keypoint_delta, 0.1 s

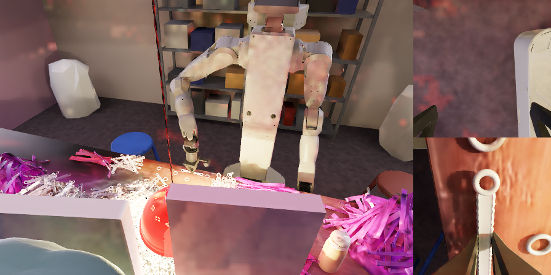R -82 968 1070, 0 100 0, -31 0 -95, 14. L 600 1306 1026, 3 98 -19, -92 10 38, 89. Base. Camera 986, 0 57 82, 100 0 0

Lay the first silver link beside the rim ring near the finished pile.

R505503502495499489504500516 L500500500 B500500500
